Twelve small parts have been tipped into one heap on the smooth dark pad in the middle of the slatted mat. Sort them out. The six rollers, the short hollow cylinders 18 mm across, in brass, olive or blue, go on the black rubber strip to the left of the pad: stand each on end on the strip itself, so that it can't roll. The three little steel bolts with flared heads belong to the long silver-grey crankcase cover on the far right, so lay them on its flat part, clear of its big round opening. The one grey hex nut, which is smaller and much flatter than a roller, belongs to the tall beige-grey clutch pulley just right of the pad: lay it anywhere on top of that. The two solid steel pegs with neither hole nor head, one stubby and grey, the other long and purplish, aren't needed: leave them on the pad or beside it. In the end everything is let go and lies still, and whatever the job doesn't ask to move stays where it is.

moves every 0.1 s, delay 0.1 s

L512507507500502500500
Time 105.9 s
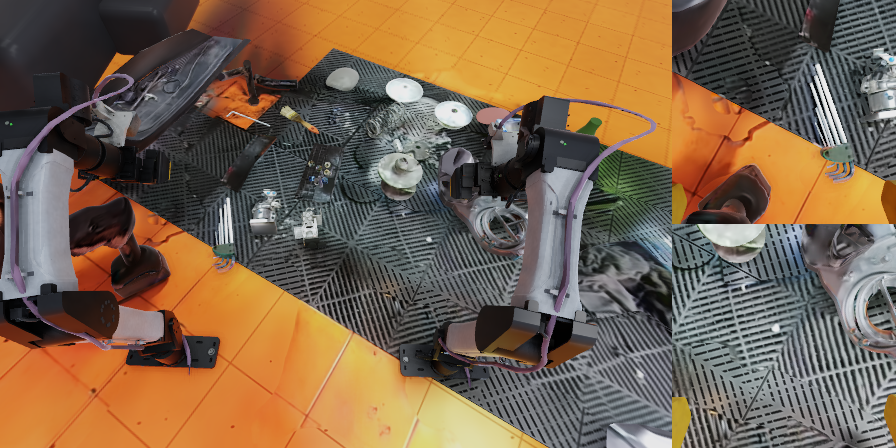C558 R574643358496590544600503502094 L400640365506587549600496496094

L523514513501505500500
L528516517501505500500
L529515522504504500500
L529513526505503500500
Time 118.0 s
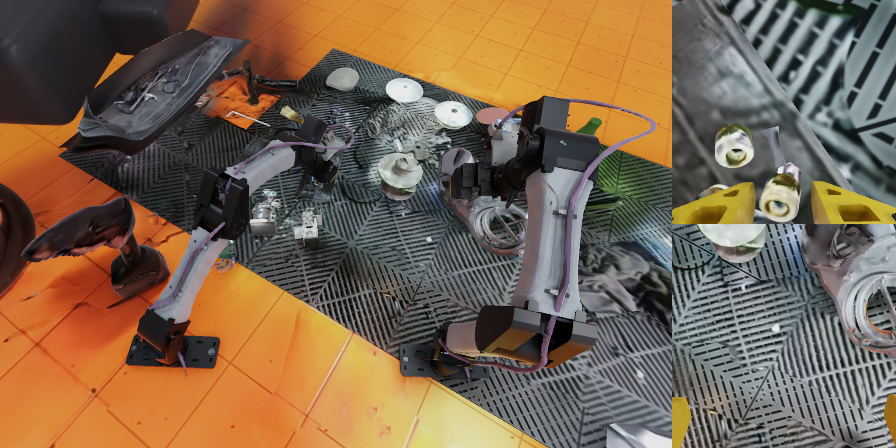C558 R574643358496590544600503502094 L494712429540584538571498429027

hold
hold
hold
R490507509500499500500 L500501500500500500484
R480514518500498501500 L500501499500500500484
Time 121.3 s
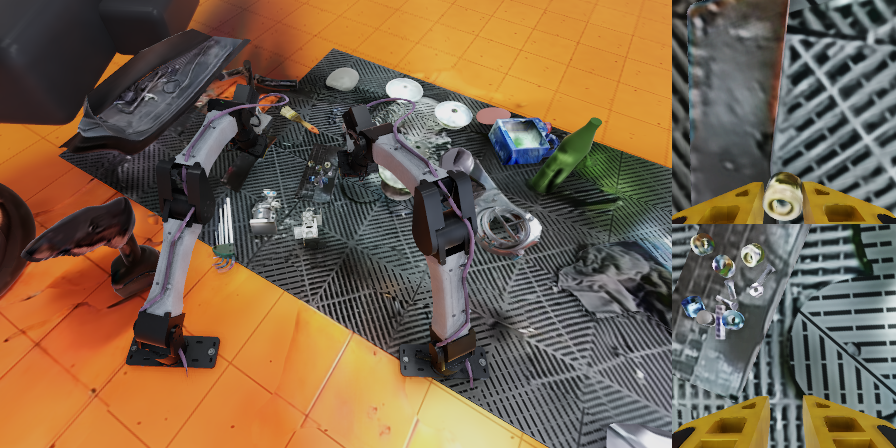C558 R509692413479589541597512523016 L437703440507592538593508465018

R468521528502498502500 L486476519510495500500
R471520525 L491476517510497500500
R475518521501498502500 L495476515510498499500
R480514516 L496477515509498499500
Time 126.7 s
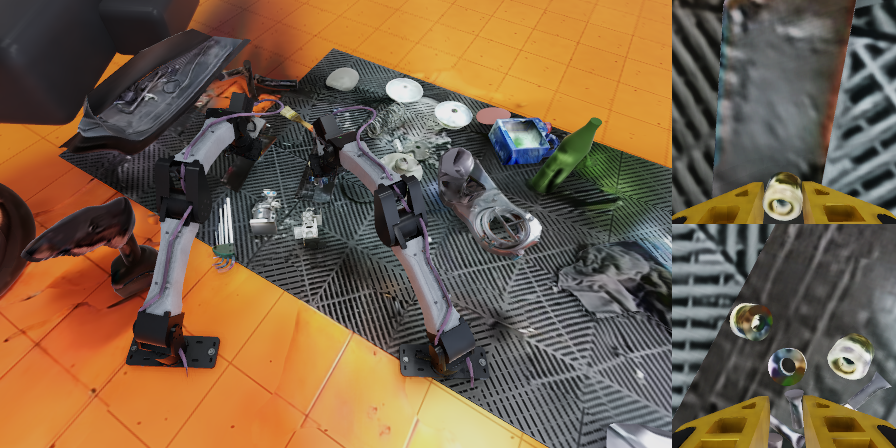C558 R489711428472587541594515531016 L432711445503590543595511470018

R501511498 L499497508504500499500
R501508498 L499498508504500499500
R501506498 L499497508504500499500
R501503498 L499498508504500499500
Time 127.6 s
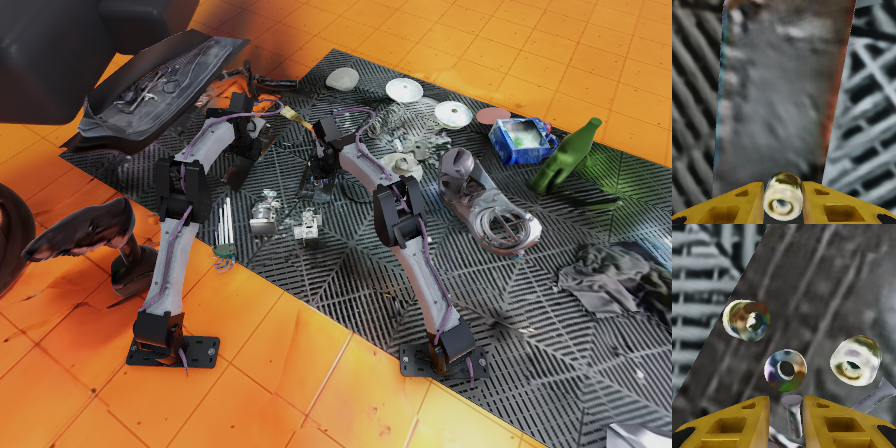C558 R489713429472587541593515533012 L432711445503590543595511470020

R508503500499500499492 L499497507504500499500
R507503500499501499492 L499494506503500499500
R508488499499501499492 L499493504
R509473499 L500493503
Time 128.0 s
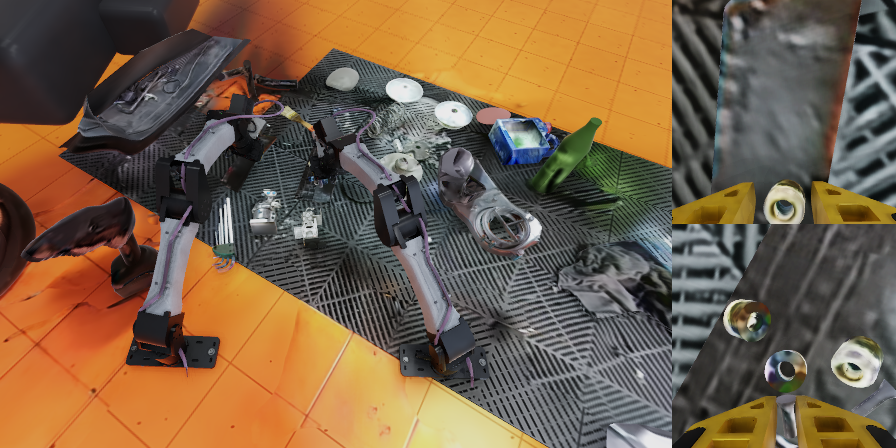C558 R489713429471587540593515534009 L432712447503589545595512471027

R509462498 L501493502
R511449496500503500492 L501493502
R512442495501504500492 L501494501
R514444492501505500492 L501495500
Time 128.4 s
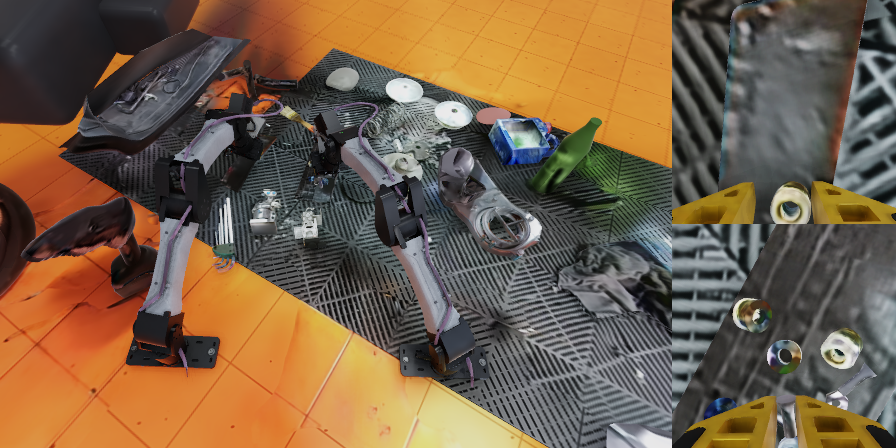C558 R491708427473589538593514533009 L432711447503589546595512471027

R521435494502507501492 L500498499
R528429495503510502492 L500498499
R524433499505509503492 L500498499
R525428500507509504492 L500498499
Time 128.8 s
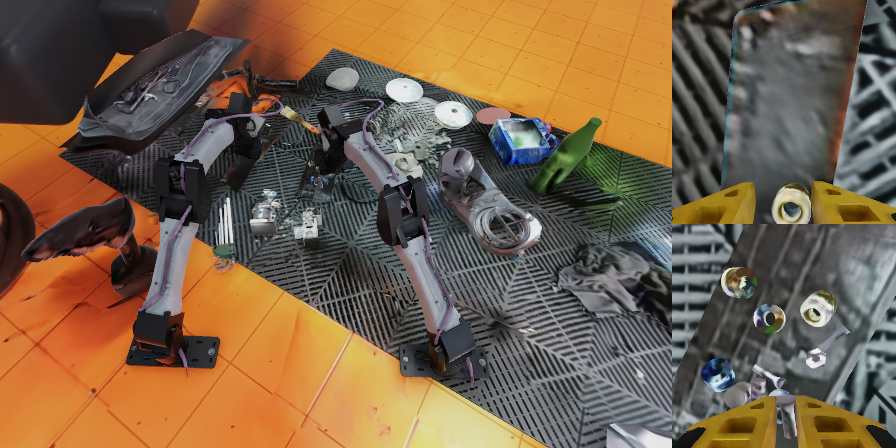C558 R496703424476592532595514529009 L432711447503589546595512471027

R529429501507510504492 L502492498
R536432499506511503492 L503486497
R541436499505511502492 L504482496
R546438500505512502492 L505478494
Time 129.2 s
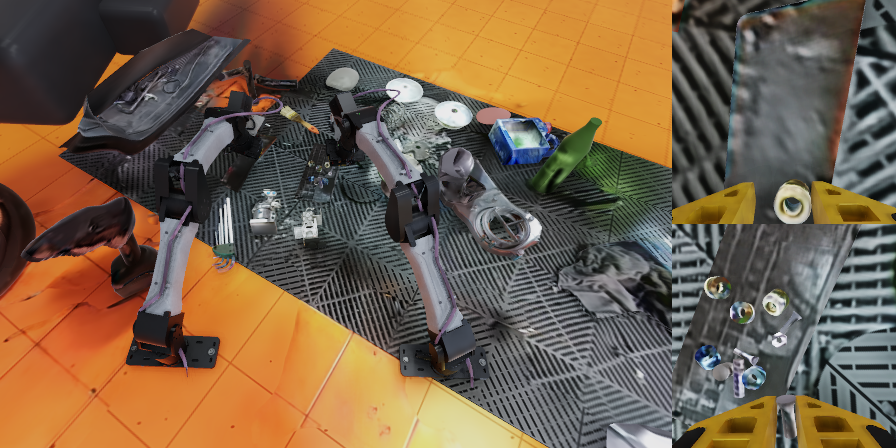C558 R504694423478592533596515522009 L432709448503589546595512471027

R547441499505512502492 L506475492
R544443498506511502492 L505471492
R544444498506511503492 L509473492502499499500
R545447497506511502492 L513478490
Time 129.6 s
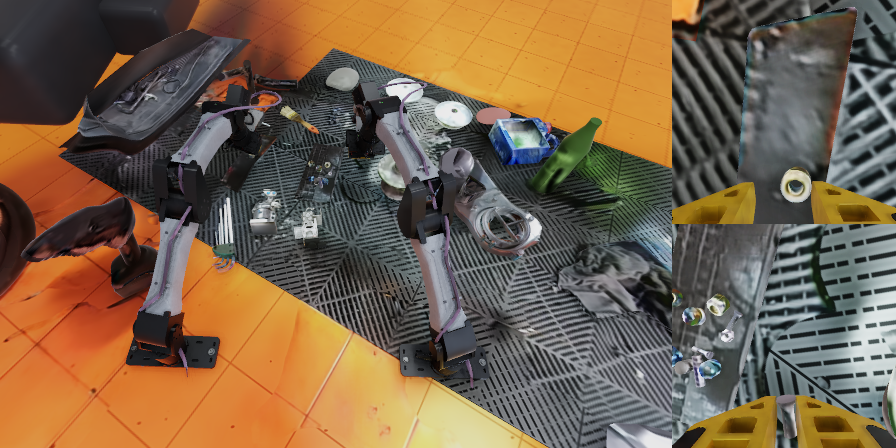C558 R518688425482592534598515512009 L432704447503589546595512471027

R543453496505510502492 L515482489502498498500
R545458495504510501492 L521484489503497498500
R545460493503510502492 L524488489504496497500
R544461493504510501492 L526488492505496497500
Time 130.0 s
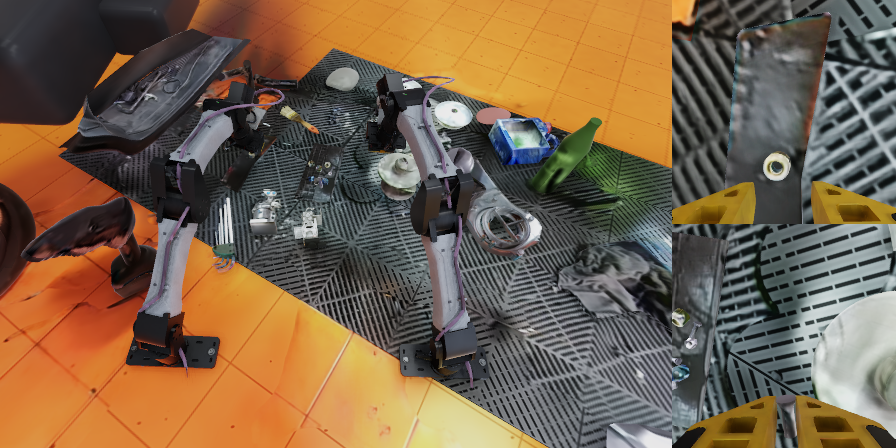C558 R531683426485593534599515502009 L435701444504589546595510471027

R545460493504510501492 L528487494506495497500
R546459492505510501492 L529487495507495496500
R544460492505509501492 L527488494507494496500
R545460492506509501492 L527489493508494496500
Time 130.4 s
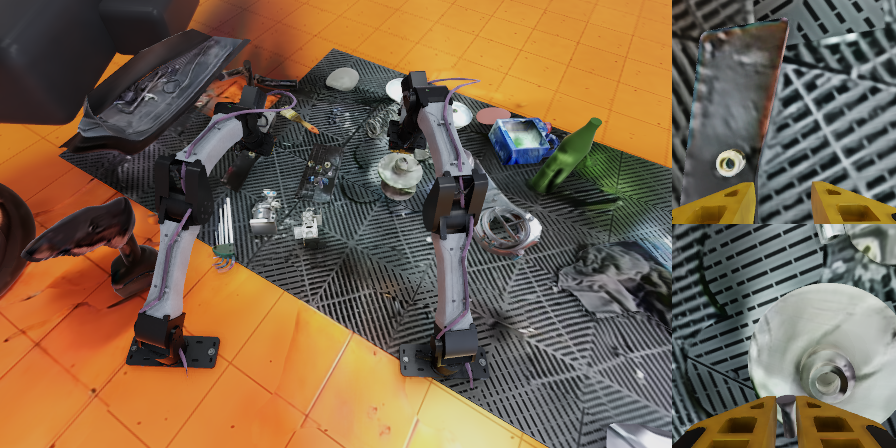C558 R546683425488594532598515491009 L444701441505588547596509474027

R545461491505509501492 L528488494508494496500
R543464490505508500492 L527488495508494496500
R543466490505508500492 L528488496508494496500
R544467491505508500492 L528490495508493496500
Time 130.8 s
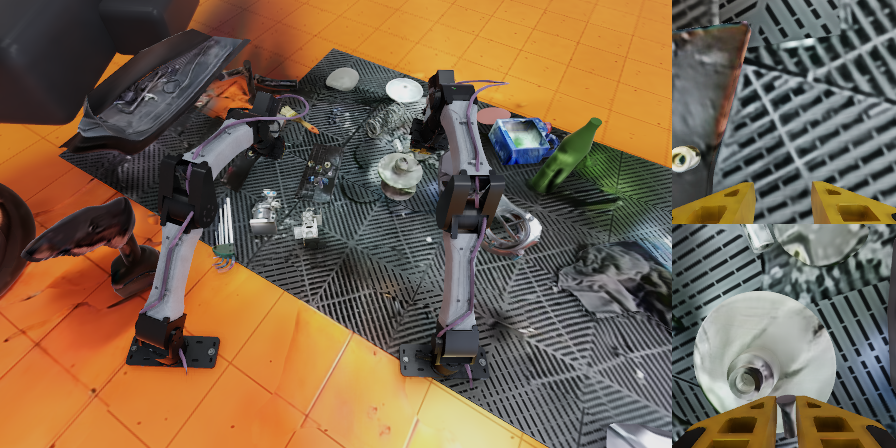C558 R560682424491594531597516481009 L452701438506586551597507477027

R542468490505508499492 L526491494508493497500
R543469489505508499492 L527492494508493496500
R543471490505508499492 L527491494508493496500
R541473490505507499492 L525490495508493496500
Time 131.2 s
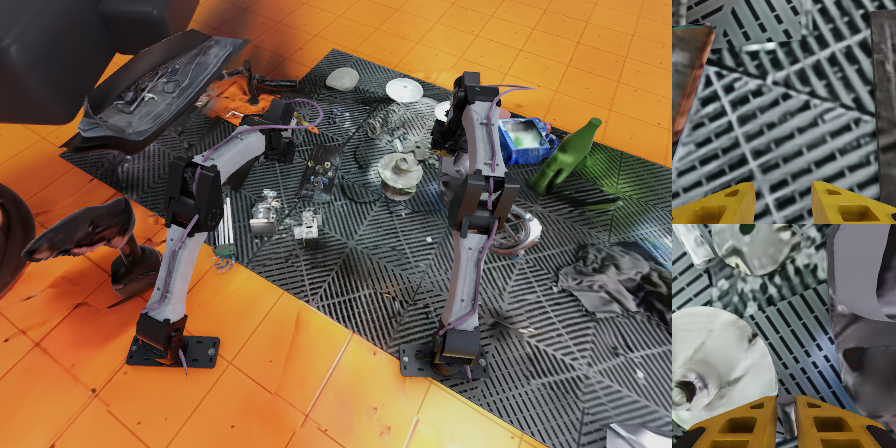C558 R574682422493595530595516472009 L460702436505584554598506481027

R542477489504508499492 L525491495508493496500
R542480490504508499492 L526492494508493496500
R539483491503508498492 L525494494507493496500
R539489492503508498492 L525496494507493496500
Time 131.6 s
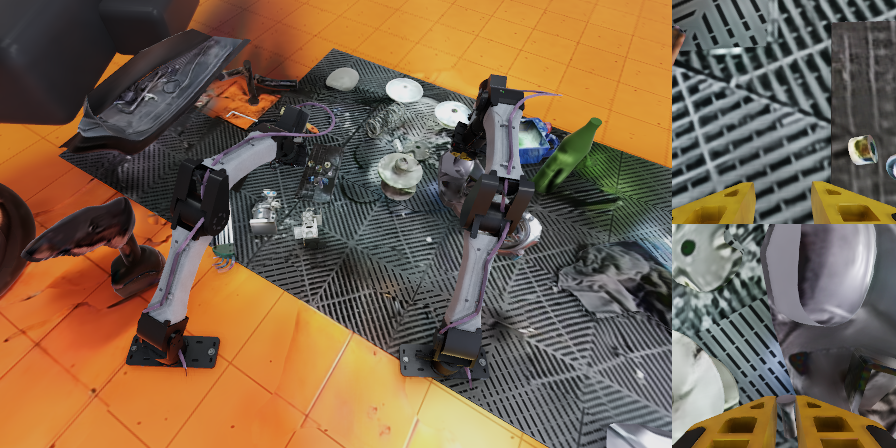C558 R588682420495595530592516464009 L469702434505581558599504485027

R540496493502508498492 L525499494507493496500
R540502495502508499492 L524502494506494497500
R538510498501508499492 L523507494506494497500
R533514501501507499492 L521510494505494498500
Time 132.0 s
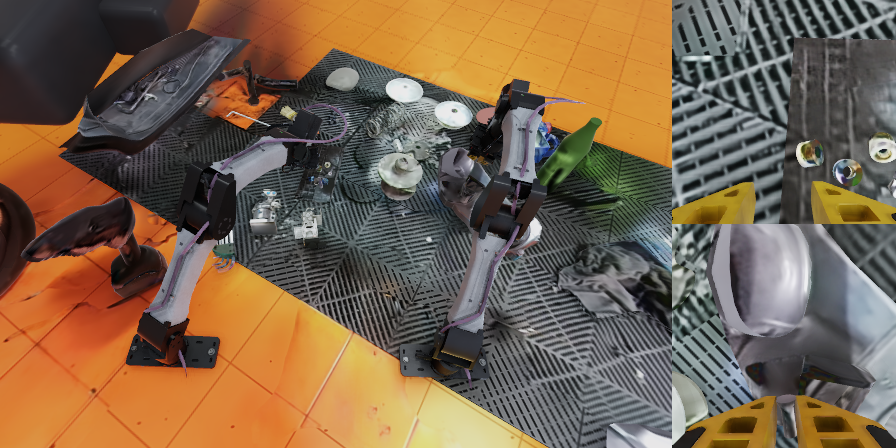C558 R600684418498595530588516456009 L477700433506578563599502488027

R526512504501506498492 L518513495504494499500
R521506506503505498492 L514517496503494499500
R517498506504504497492 L510519498502495500500
R515493507505505496492 L508520499501495500500
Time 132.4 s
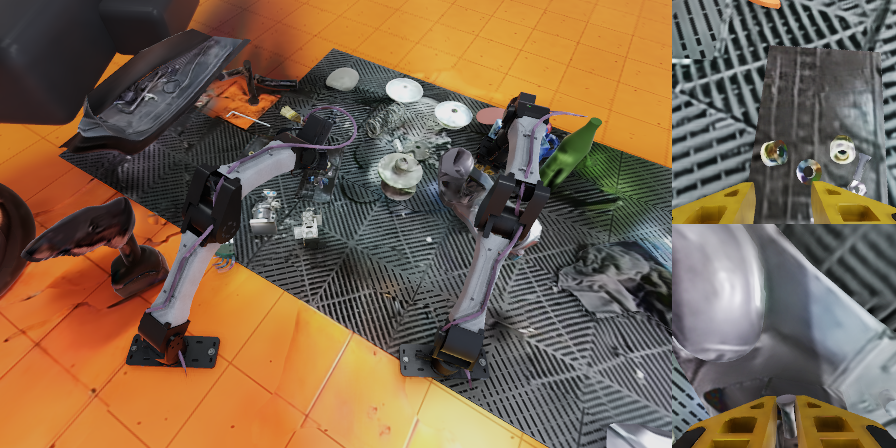C558 R607693417498597526586515451009 L483700431507575566600499491027

R514493507505505496492 L507520500501496501500
R512496506503505497492 L508518500501496500500
R511498505502505498492 L509516500502497500500
R511498504502505498492 L509514500503497500500
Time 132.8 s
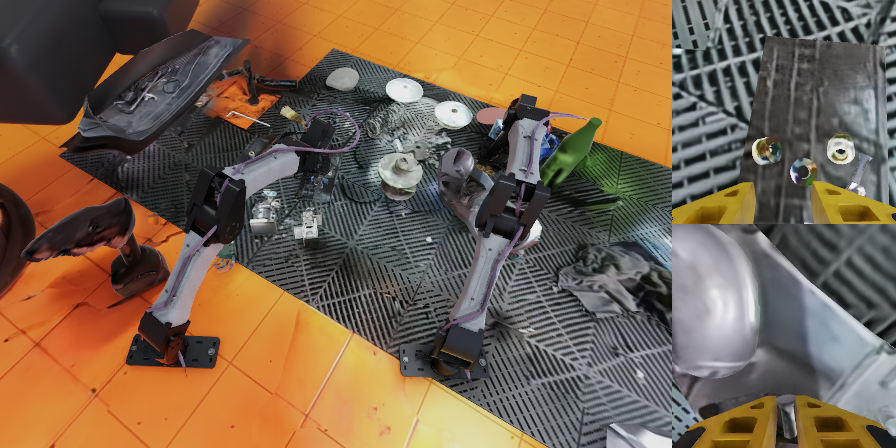C558 R608695419499596527585516450009 L484703431505575566600499493027

R511495503503505498492 L509514501503497500500
R512491503503505497492 L509515501502497500500
R511490503504504497492 L507516500501497500500
R510489503503504497492 L505514500
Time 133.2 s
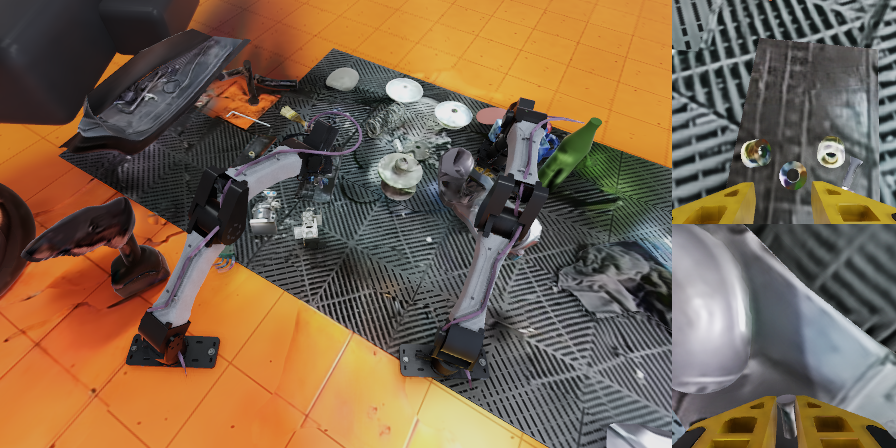C558 R609698419498596527584516449009 L485703431505574567600498494027

R509488503503504497492 L504512499
R509487502503504497492 L504511500
R508486502503503497492 L504511500
R508485501503503497492 L504511500
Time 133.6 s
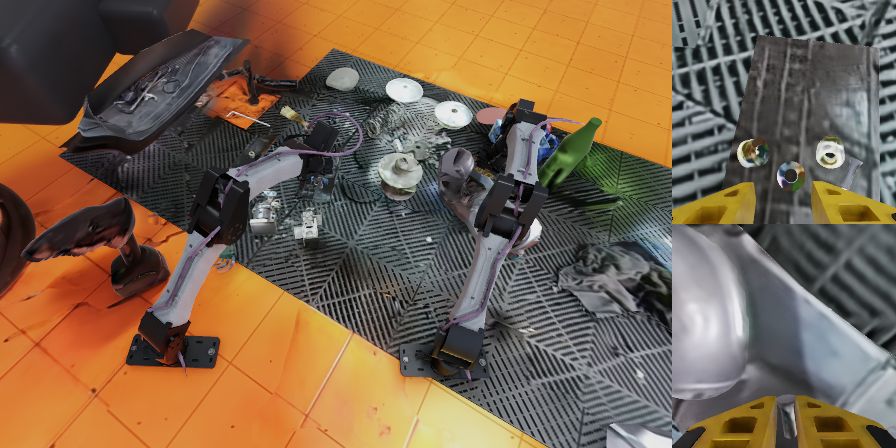C558 R610699420498596527584516448009 L486704431505574567600498495027

R507486502503503497492 L504510499
R506488501503502497492 L503506499
R503490501502501498492
R501491501
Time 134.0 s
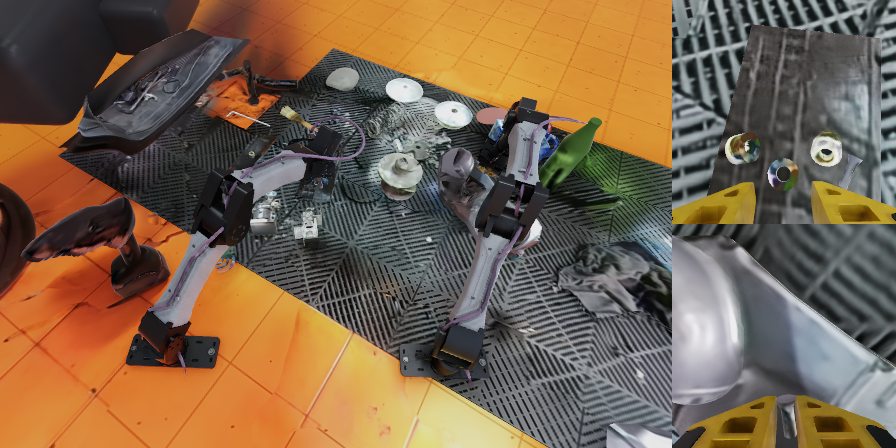C558 R611697420501596528583515446009 L487707431504574568600499496027

R500491500 L498499501
R500491501
R500492501
R500492501
R500492500
R500493500
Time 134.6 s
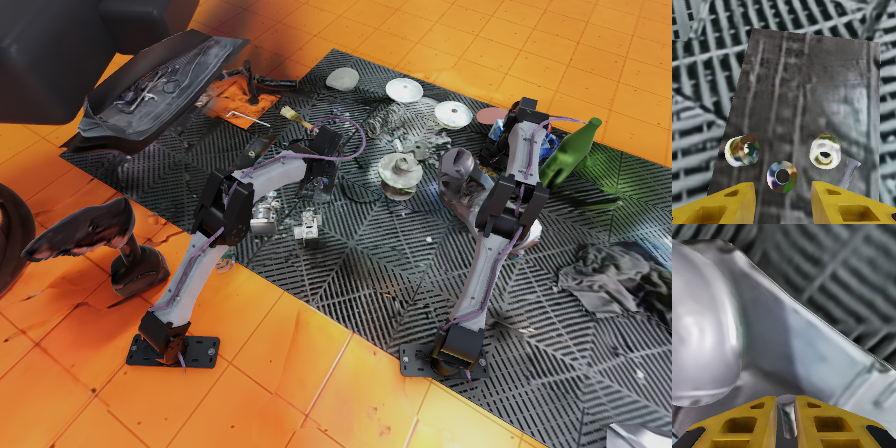C558 R612697420501596528583515446009 L487706431504573568600499496027

R500495500
hold
R499503500
R499504500
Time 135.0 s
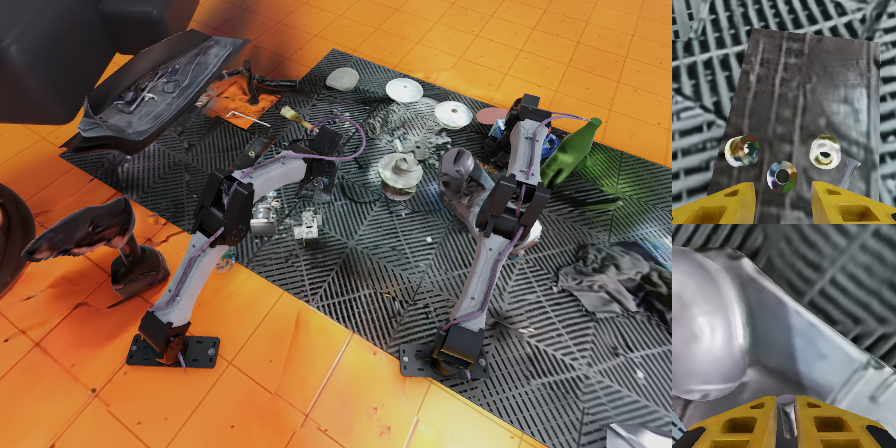C558 R612694420502595530583515446009 L487707431504573568600499496027

R499504500
R499504500
R499504500
R499504500
R500504500
R500504500
R503512503500500501492 L498506503
R506519506501500502492 L497511507
R506520506 L498511506
R507526505500500503492 L498514507
R505532505499500504492 L498517508
R502532504498499504492 L498517507
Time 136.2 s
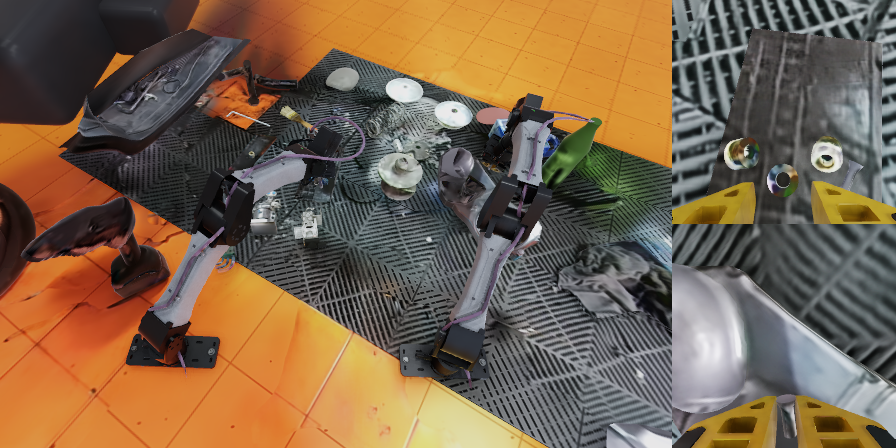C558 R614694422503594533583516446009 L487707432504573568600498496027

R501534503497499504492 L499516507
R499533502497499503492 L500512507
R499531502497499503492 L501508507
R499530502498499503492 L501506507
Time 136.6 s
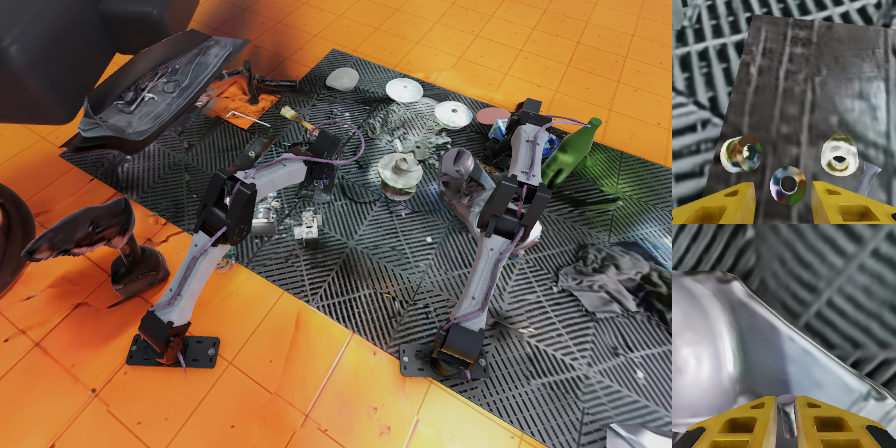C558 R615699423502594533582517446009 L486711432503574568600500497027

R500527502498499502492 L501504507
R499526501498499502492 L501503507
R499523501 L501503507
R499522501 L501503507
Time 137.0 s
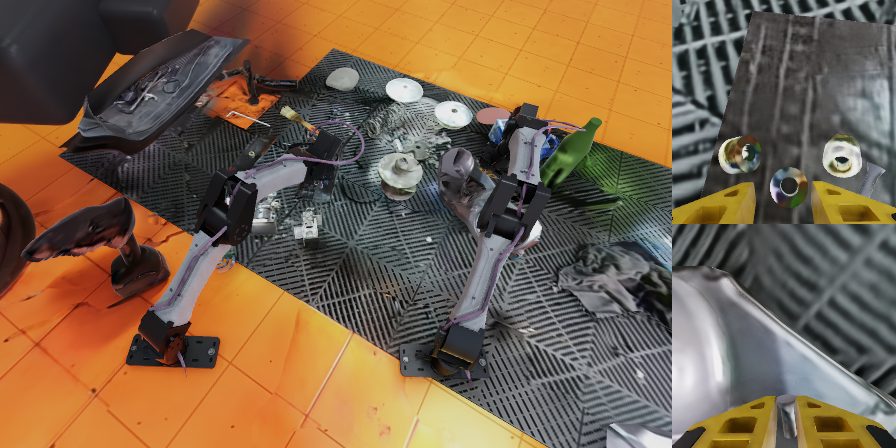C558 R615702423502595532582517446009 L486712432503574568600500496027

R499520501 L501503505
R499519500 L501501503
R499517500 L502499502
R499516499 L502498501
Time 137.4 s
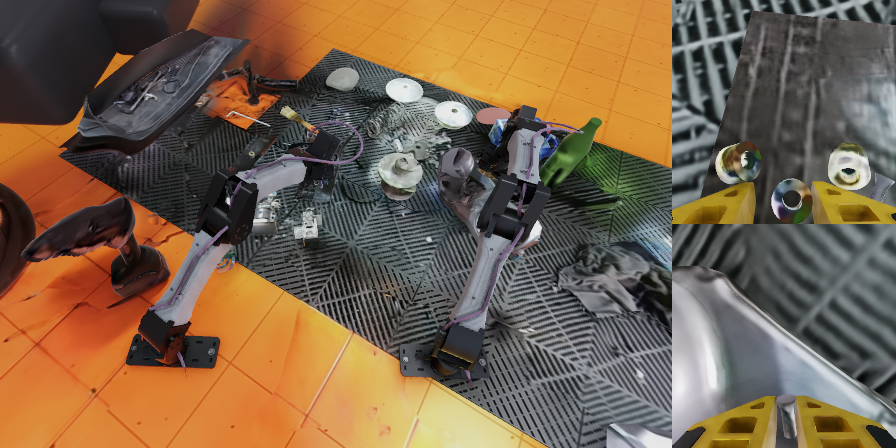C558 R615704423502595532582517446009 L486713434503574568600499496027

R499515499 L501498500
R499515499
R499514499
R499513499
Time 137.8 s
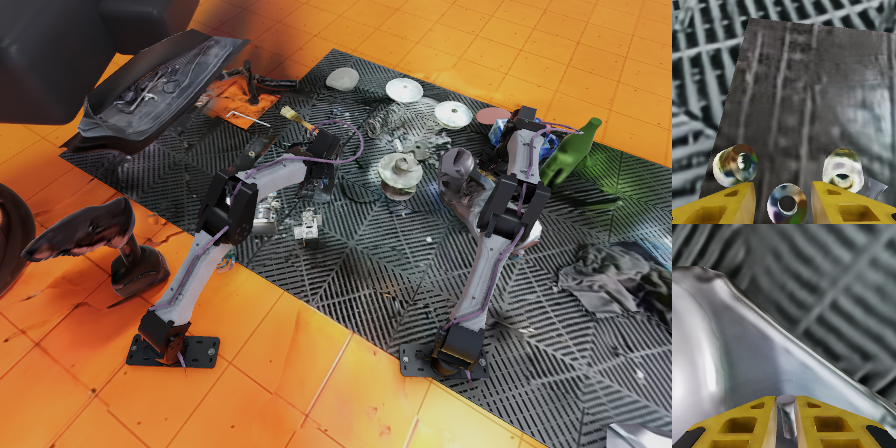C558 R615705424501595533582518446009 L486712434504573568600498496027

R499510499
R499505499
hold
hold
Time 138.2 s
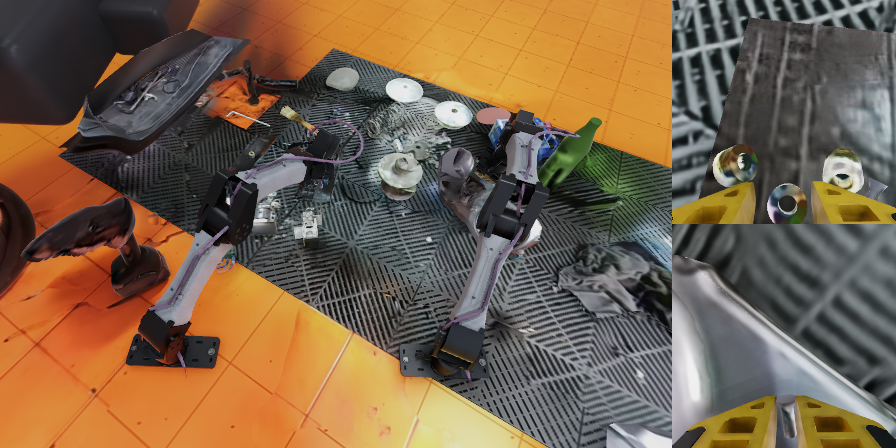C558 R614708423500595531582518446009 L486712434504573568600498496027

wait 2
R500499499500500500514 L500501499500500501484
R500499499500500500509 L500501499500500501484
R500498499500500500506 L500501499500500501492
R500497499 L500501499500500501495
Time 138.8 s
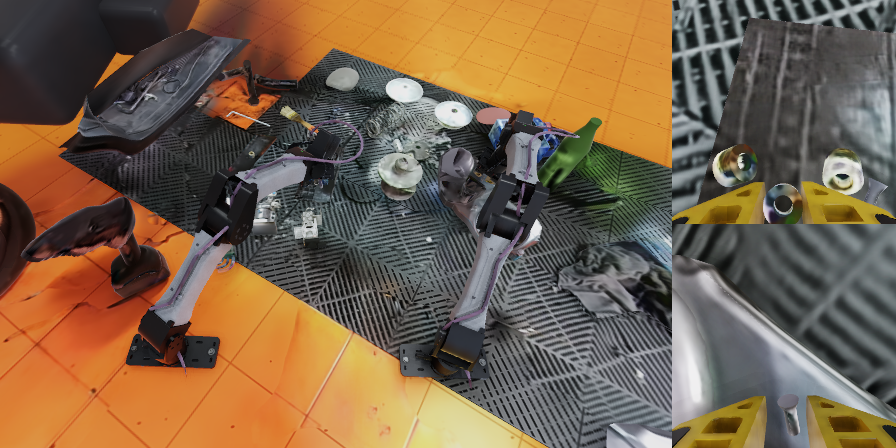C558 R614708424499595531582518446018 L486712434504573568600498496017

R501485496 L501491496500500501495
R502472494 L501481493500500501495
R500459489 L496471494500500501505
R499448487501499499500 L491462495
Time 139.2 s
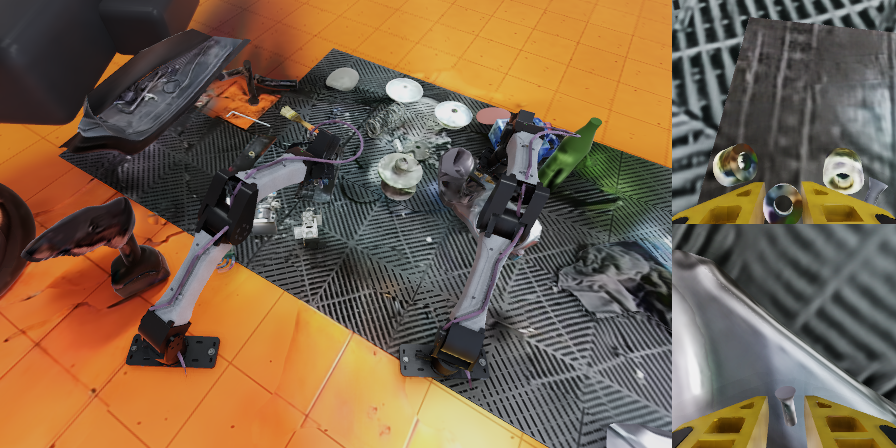C558 R614706423499595531582518446017 L486712434504573568600499496017

R488450487501497498500 L481459502501499500500
R478446490502495498500 L472457510
R471439495504493496500 L465460516502499498500
R476450498504494497500 L470469515
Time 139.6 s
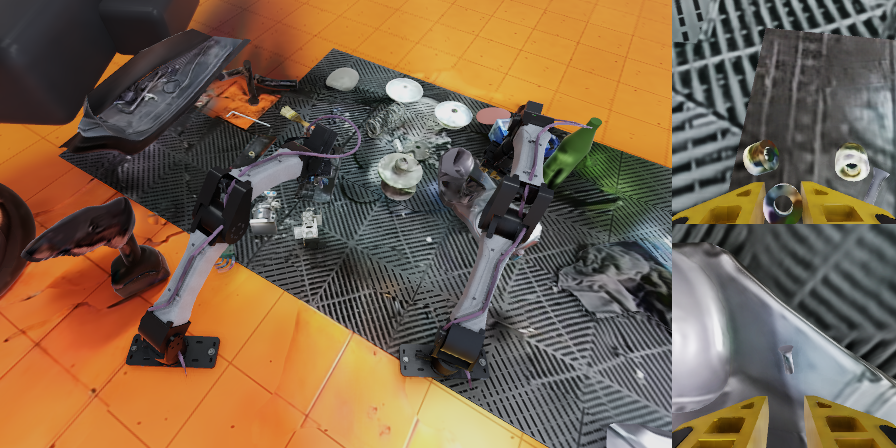C558 R613697419499595530583517447017 L482707434503574567600500496017

R468459502503494497512 L471475515
R463464505503494497512 L473479514
R458462506503494496507 L470478515
R468463505504496496500 L480476511502502498500
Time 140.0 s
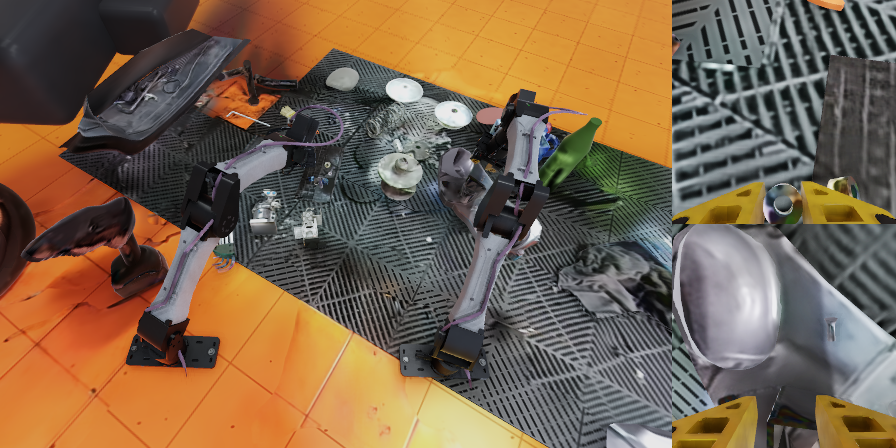C558 R604690420497595530587517454028 L471706439501575566600501498017

R467462506506497496500 L475474515503501498500
R467464506506497495500 L474472518504501497500
R462465508506497495500 L471473521504501497500
R472471508506498496500 L478472518505501497500
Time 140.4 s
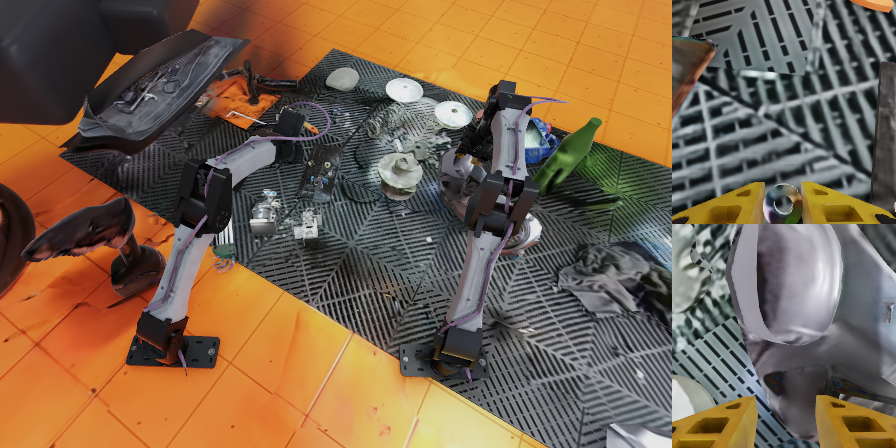C558 R592685422497595531590516460028 L462707442500577564600502498017

R467475507505498496500 L477472520505501496500
R466475506506498496500 L478473522506502496500
R460474506506498495500 L474474525506502496500
R470473506507499496500 L481474522506502496500
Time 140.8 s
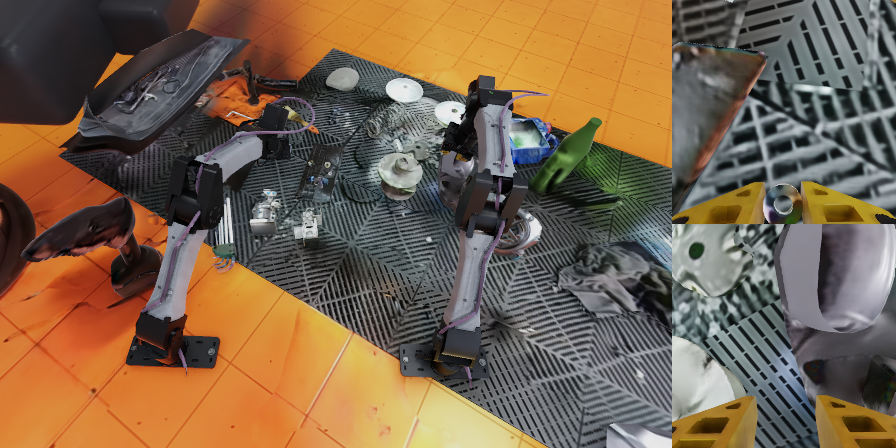C558 R581684423497595531593514465028 L452706446499577564600501499017

R467474508508498496500 L479479524506501497500
R467478506507498496500 L479486523505502497500
R462479506507498496500 L475493525504502498500
R472478506507499497500 L481499519502502498500
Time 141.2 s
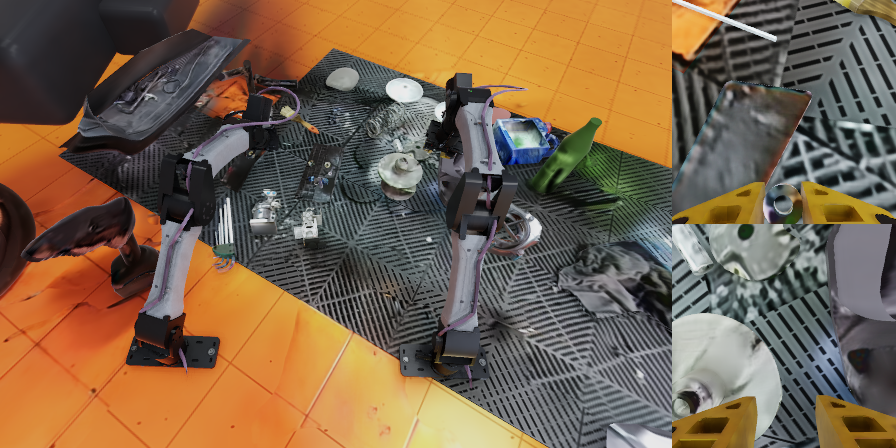C558 R570683423498595532595512470028 L444702452500574567600500500017

R467479506508499497500 L483505516
R466479506508499497500 L488507513
R460480506508498496500 L490507513502502498500
R469478507508499497500 L495504511502502498500
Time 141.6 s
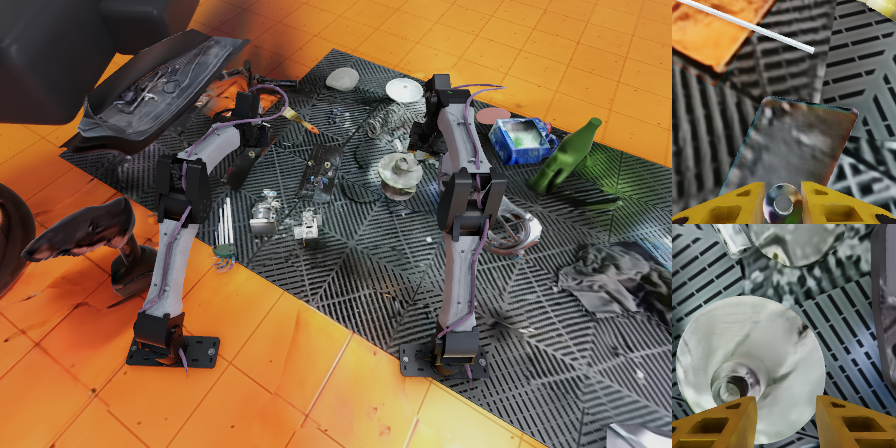C558 R559684424498594533596511474028 L436704456500575567600500500017

R467481507508498497494 L496500509502501498500
R467484506507499497494 L499497508503501498500
R462486507507498496500 L502495508503501498500
R472486506507499497500 L502494508503501498500
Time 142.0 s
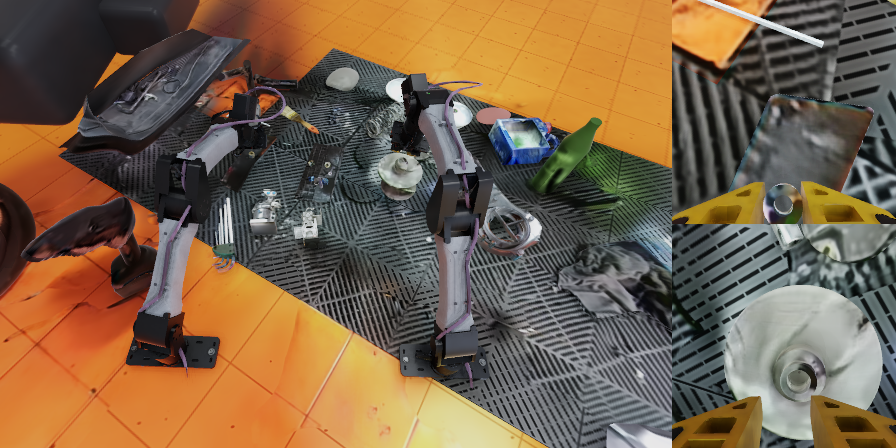C558 R547683424498593535597510480023 L435706456500575566600500500017

R467489508507498497500 L502494507503501498500
R466493510507499498500 L501495506
R461497510506498497500 L500497504
R470498510506499498500 L499498503
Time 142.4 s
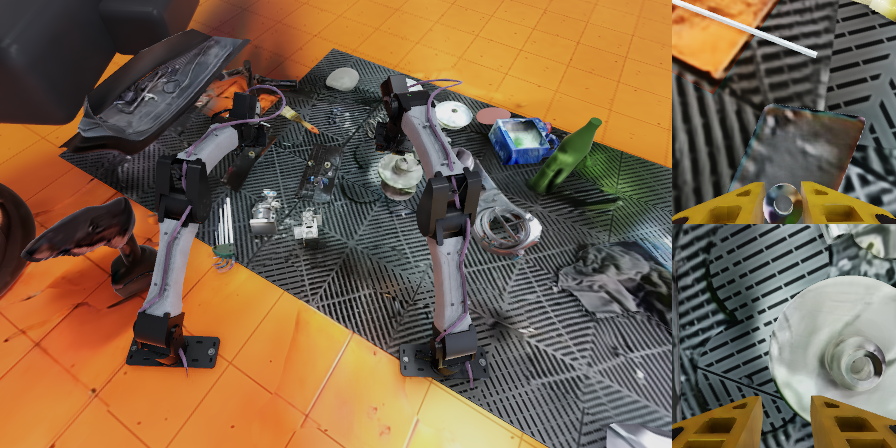C558 R536682424498592538599508485023 L435705458502574567600498499017

R467504510505499497500
R467507509504499497500
R462510511504498497500
R470507509504499497500
